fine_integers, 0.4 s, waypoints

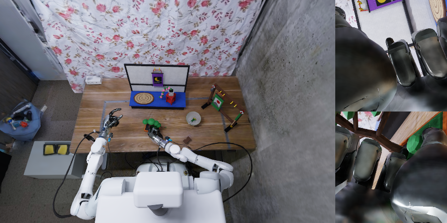R 491 57 49, 92 -2 -39, -6 -99 -11, 34, tips 0 -149 240, 1 -192 240, 9 -149 145, 31 -152 139, 49 -153 126. L 520 284 253, 42 -88 23, 84 27 -47, 73, tips -41 131 229, -42 218 227, -17 159 128, 3 162 122, 21 171 111. Camera -80 -21 1379, 48 -2 -88, -2 -100 1
49097,5724,4935,-25641,1789,-17056,3416,-14,-14915,23957,134,-19228,24032,909,-14941,14473,3072,-15240,13863,4936,-15314,12640,51960,28358,25260,4511,14032,-13597,7282,-4119,13089,22929,-4189,21780,22657,-1702,15851,12770,323,16203,12203,2055,17103,11081

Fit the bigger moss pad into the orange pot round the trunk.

47162,5626,6563,-25743,1677,-17003,3718,2,-14961,23944,144,-19192,24023,912,-14937,14478,3072,-15241,13862,4936,-15314,12640,51991,28376,25206,4490,14050,-13581,7493,-4092,13190,22934,-4128,21631,22665,-1699,15846,12776,323,16203,12202,2055,17103,11081
